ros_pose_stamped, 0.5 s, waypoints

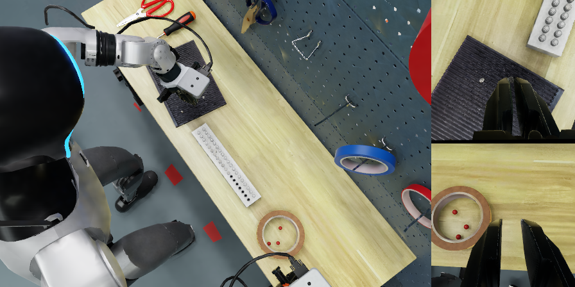R 264 -324 102, 70 7 -71, 10 -99 -1, 17. L 282 125 48, 22 -44 -87, -91 -42 -2, 5. Camera 144 -193 873, 15 23 -96, 85 -53 0
right_pose: {position: {x: 0.2638, y: -0.3241, z: 0.1023}, orientation: {x: -0.924, y: -0.045, z: -0.379, w: 0.022}}
right_gripper: {position: 0.0168}
left_pose: {position: {x: 0.2822, y: 0.1254, z: 0.0476}, orientation: {x: 0.813, y: -0.523, z: 0.220, w: 0.130}}
left_gripper: {position: 0.0049}

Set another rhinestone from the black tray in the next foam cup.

right_pose: {position: {x: 0.2639, y: -0.3240, z: 0.1023}, orientation: {x: -0.924, y: -0.045, z: -0.378, w: 0.022}}
right_gripper: {position: 0.0166}
left_pose: {position: {x: 0.2675, y: -0.0176, z: 0.0534}, orientation: {x: 0.816, y: -0.511, z: 0.227, w: 0.145}}
left_gripper: {position: 0.0000}
